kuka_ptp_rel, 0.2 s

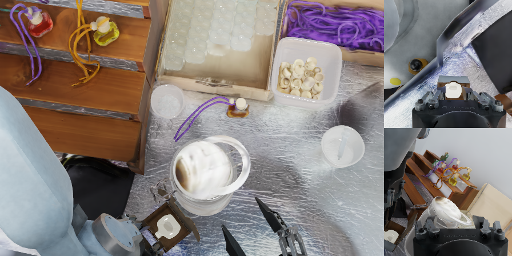R joints -113 40 9 132 -26 9 15, 231 -39 197, 73 66 -21, 64 -54 54, 68. L joints -36 -68 124 -139 63 15 53, 186 93 55, 22 -17 -96, 63 78 0, 32. Camera 128 14 1008, 26 5 -96, 20 -98 0

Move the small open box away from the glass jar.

R: GRIP(67.7)
L: PTP_REL {A1 -2.54, A2 -0.29, A3 -3.76, A4 1.66, A5 -8.33, A6 -6.25, A7 -2.89}
L: GRIP(73.8)
